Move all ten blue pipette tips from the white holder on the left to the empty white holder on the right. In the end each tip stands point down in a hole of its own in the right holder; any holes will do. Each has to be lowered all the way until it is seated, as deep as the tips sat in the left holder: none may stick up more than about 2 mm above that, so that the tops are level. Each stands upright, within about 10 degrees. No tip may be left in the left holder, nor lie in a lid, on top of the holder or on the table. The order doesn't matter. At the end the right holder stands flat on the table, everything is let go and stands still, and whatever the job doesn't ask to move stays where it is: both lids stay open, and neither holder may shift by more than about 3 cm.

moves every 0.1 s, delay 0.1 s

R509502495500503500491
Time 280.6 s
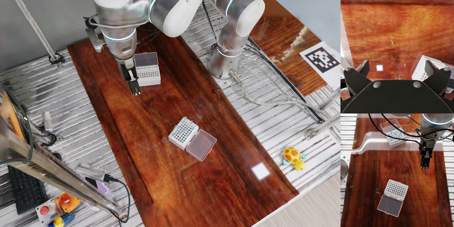C564 R468709381498600499544500410096e562560436

R517503490500506500491
R533506480500513499476
R543508474500520499485
R553512468500524499469
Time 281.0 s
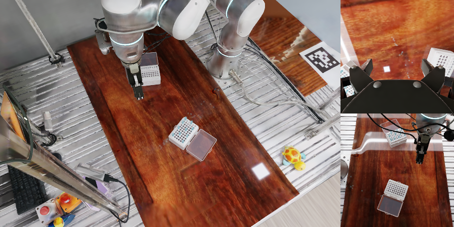C564 R478711374499600499522500402073e564560437

R558514466501528499483
R560517467501529499468
R559518467500529499482
R557522470501530499472
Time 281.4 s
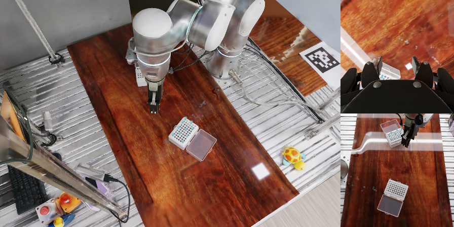C564 R499716359499600499473499404042e566559436

R556525471501529499486
R544527477501525499482
R533527485501523499493
R517521493501516499494
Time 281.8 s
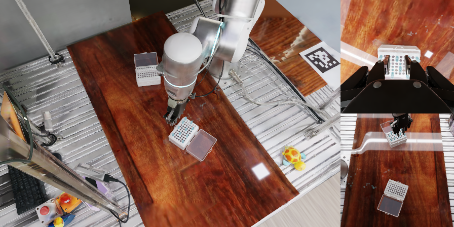C564 R515725348500600499434499425023e564560431

R507515497501508500500
R500507498500504500500
R501503500
hold
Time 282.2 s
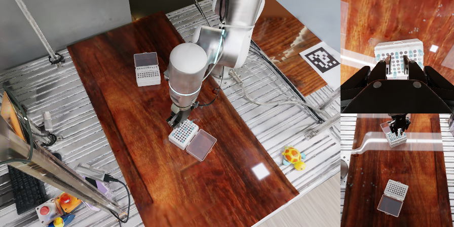C564 R517729347500600500430500429022e561561427

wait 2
R500504502
R500506503
R501510504
R500512502
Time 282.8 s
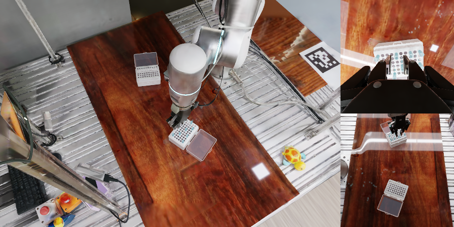C564 R517730347500600499429500429022e560561426

R501514502
R501514502
R501511502
R500509501
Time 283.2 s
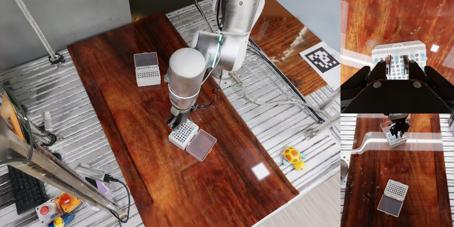C564 R517735347500600500429500429022e558562422

R500506500
R500504500
R500501500500500500478
R500499499500500501478
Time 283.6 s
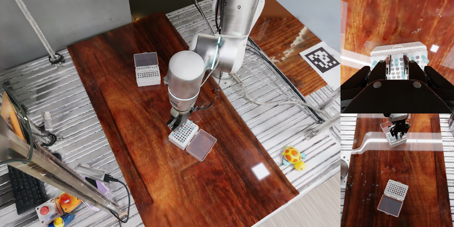C564 R517737347500600500429500429022e557563421

R500499499500500501479
R500500500500500500492
R500500500500500500492
R500499500500500500492
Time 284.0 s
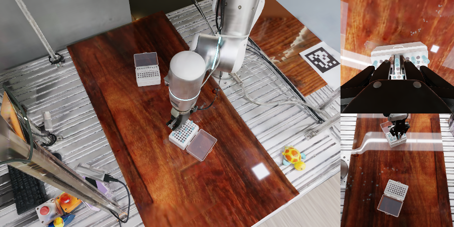C564 R517737347500600500429500429009e557563421

R499497498
R498495497
R498490495
R498487495498500501492
R498483495
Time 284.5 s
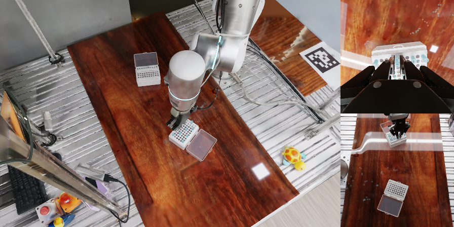C564 R517734346500600500429499429009e559562423

R499481498
R498477497
R497473495
R497469494
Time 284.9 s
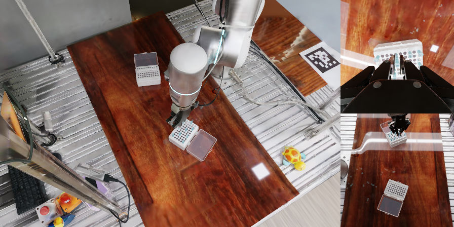C564 R517726347500600500429500429009e563560429

R498468495
R490469508499502501492
R482472522500505500492
R469483540500509500492
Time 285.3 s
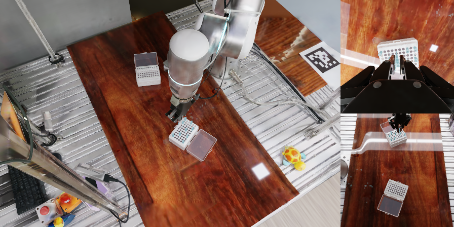C564 R515716351500600501428501431009e569559437

R460492550499512501492
R459499560500515500492
R460502562501516500492
R459501561500517500492
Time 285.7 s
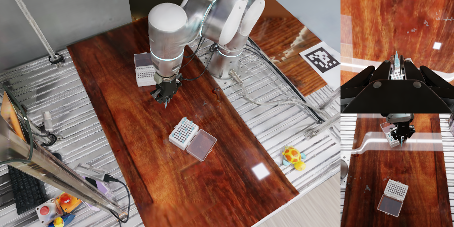C564 R499714372499600500416500445009e574559444

R459500561500517500492
R459500561500518500492
R459500560500518500492
R460502560500517499492
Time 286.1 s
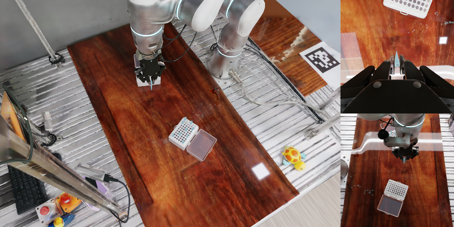C564 R484714395500600500406500466009e575559445

R461504559501515499492
R470514544501514500492
R479524530500512500492
R491523516500506499492
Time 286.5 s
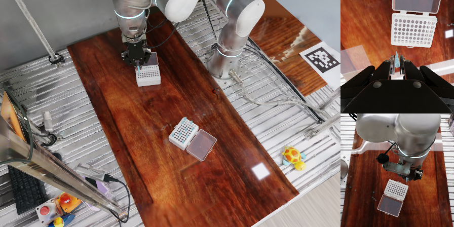C564 R471720414500600500401500485009e568559442

R497517508500504500492
R498508501
R502504502
hold
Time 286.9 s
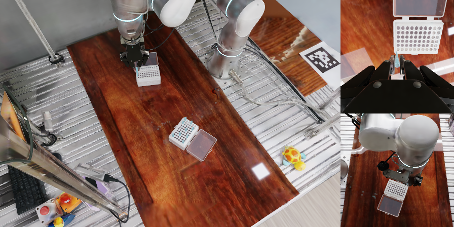C564 R471723415499600500401499487009e564559440

hold
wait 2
R501501502
R503503503501500499492
R503504502
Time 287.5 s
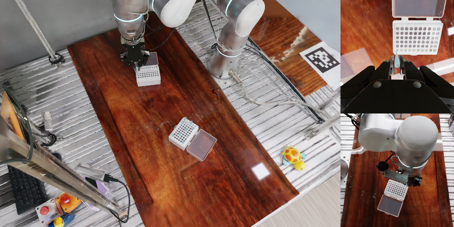C564 R471723415500600500401500487009e564559440

R501505501
R501506500
R501508500
R502512501
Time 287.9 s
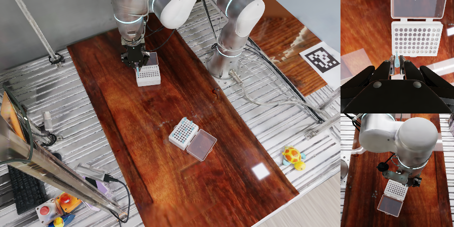C564 R471725415500600500401500487009e562560439

R502514501
R503516501
R502517500
R502516500
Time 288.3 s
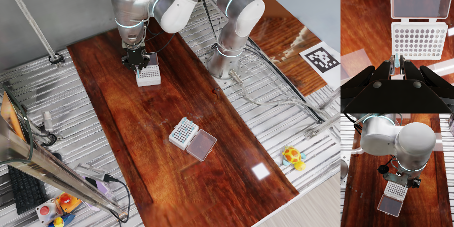C564 R471731415499600500401500487009e558561436

R502515500
R501513500
R501511500
R501507499
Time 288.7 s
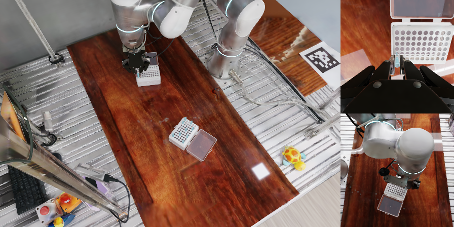C564 R471736415500600501401500487009e554562434

R501504499
R500501499499500500514
R500500499499500500514
R500500499500500500514
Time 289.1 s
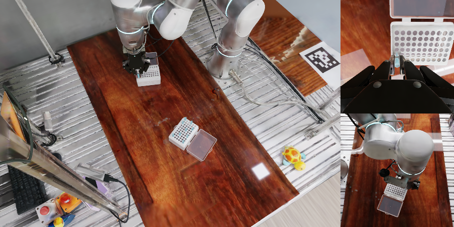C564 R471737415500600500401500488018e552562433

R500500499500500500505
hold
hold
R498496498500499501500
R497493498
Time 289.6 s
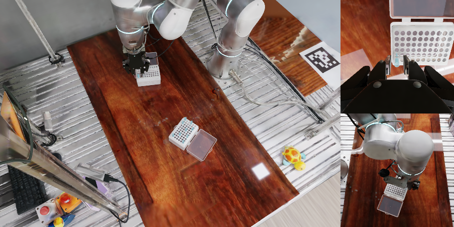C564 R471736415500600500401500487023e553562434

R498487498
R498482498499501501500
R500477493499498501500
R505476490500495501500
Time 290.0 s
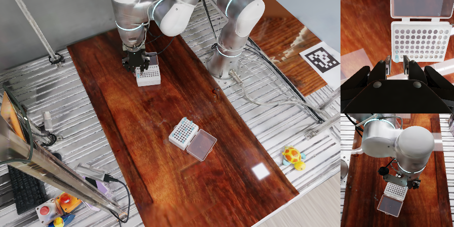C564 R472731415500600500401500487023e559561436

R515479480500486501500
R525483472500479500500
R534492467500475499500
R535497464500472500500
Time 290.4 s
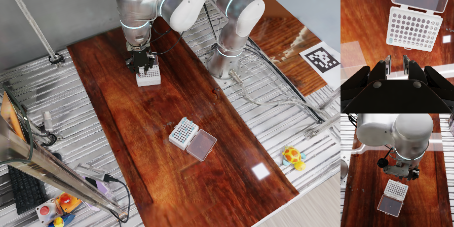C564 R479724406499600500408499461023e567559441

R537500464500469500500
R538501464500467500500
R537501463500466500500
R537501463501465500500
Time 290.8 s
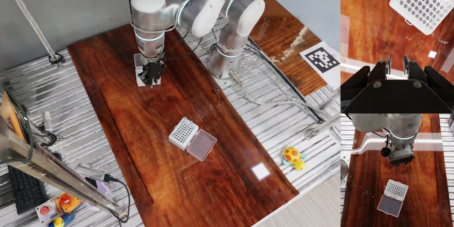C564 R493724391500600500436499423023e572559443

R536500463500465500500
R536500463500463500500
R537500464500464500500
R537500463500465500500
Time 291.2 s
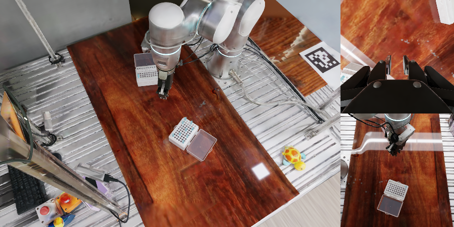C564 R509724375500600500490500401023e573559443

R536500464500467500500
R536501464501468499500
R532505469501471499500
R527509472500473500500
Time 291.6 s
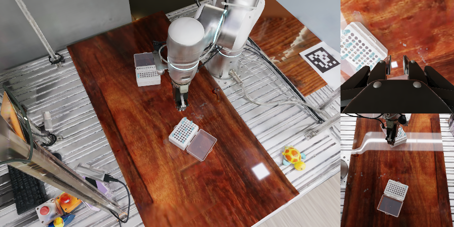C564 R520725364500600500529500404023e572559440

R519512482500477500500
R514514489501480499500
R507512495501489500500
R503508496500497500500
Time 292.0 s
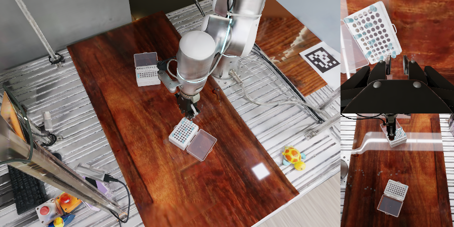C564 R525729358500600500554500416023e568559436

R502504498
R501502500
hold
hold
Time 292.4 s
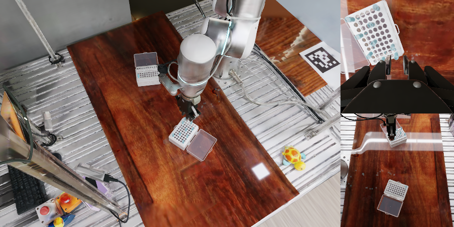C564 R525730357500600500554500416023e566560434

hold
R501504501
R502508503
R502512505
R502514504
R501513503
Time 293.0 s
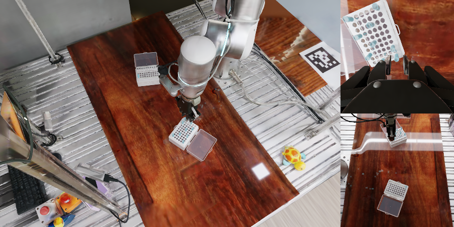C564 R525734357500600500554500416023e565560431

R501511502
R500507502
R500504501
R500501500500500500478
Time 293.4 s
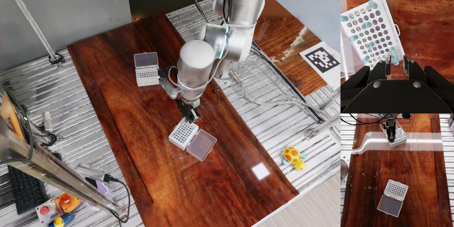C564 R525737358500600500554500416023e562560429

R500499499500500500478
R500499499500500500478
R500499499500500500492
R500499499500500500492
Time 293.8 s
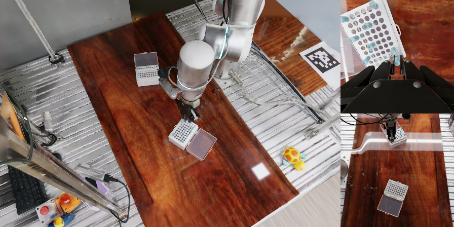C564 R525737358500600500554500416009e562560429

R500499499500500500492
R500497498499500501492
R499495496
R499491497
R499488497
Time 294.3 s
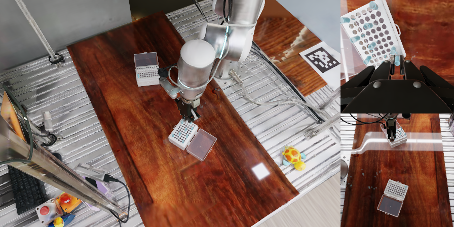C564 R525735358500600500554500416009e564560430

R499483495
R498480495
R498476495498500501492
R497473495
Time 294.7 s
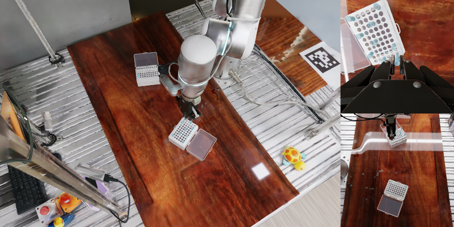C564 R525729357500600500555500416009e568559436

R498470496
R498469496
R493471502499503500492
R489475509499505500492
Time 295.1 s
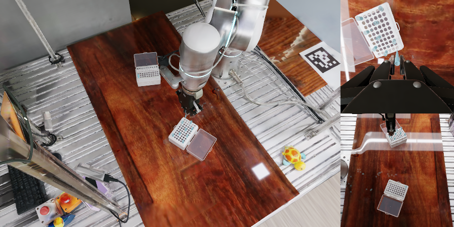C564 R525718358500600500554500416009e575559444

R480483520499513500492
R475490529500520500492
R471496537500526500492
R470499539500528500492
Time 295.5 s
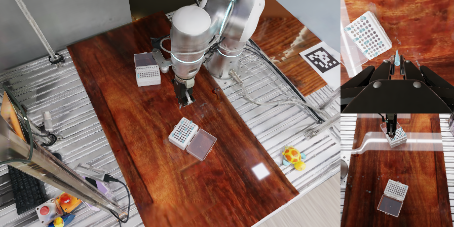C564 R517714368500600499530499405009e581559449

R469501540500531500492
R470501540500533500492
R470501540500534500492
R470500539500535500492
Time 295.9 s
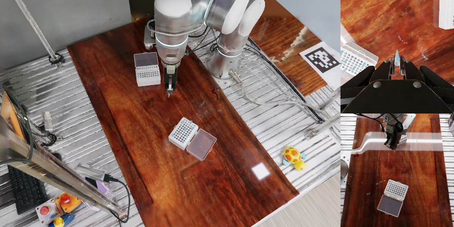C564 R505714383500600499483499401009e584559451

R469500539500536500492
R469500539500536500492
R469500539500535500492
R469500538500535500492
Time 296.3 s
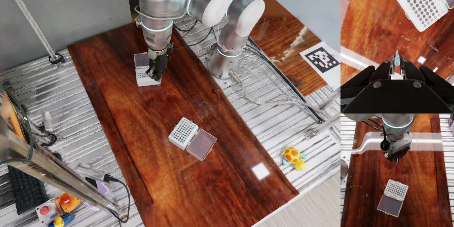C564 R494714398500600500436500423009e583559450

R470501538500534499492
R471503538500532499492
R476510531501529500492
R481517524501526500492
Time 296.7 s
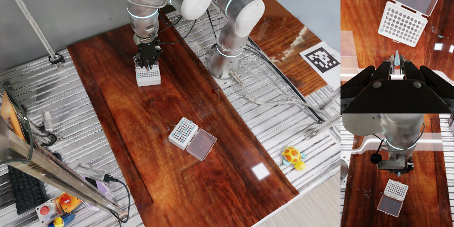C564 R482715412500600500408500462009e579559447

R491519515500521499492
R496518510500519499492
R498513504500511500492
R499509502500504500492
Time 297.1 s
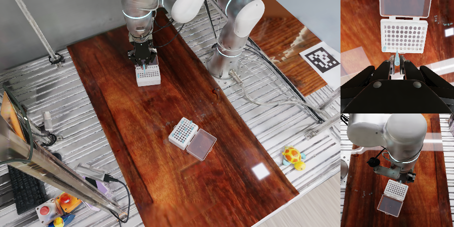C564 R479722416500600500401500486009e572559444

R500505502
R500502502
R501501502
hold
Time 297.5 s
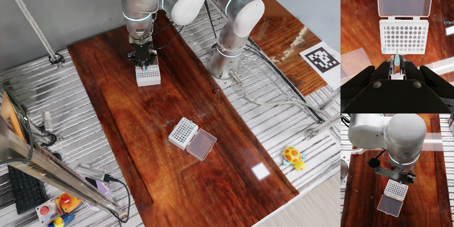C564 R479723416500600500401500488009e571559443

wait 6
R500501500
R500502500
R501504500
R502506500
R502508501
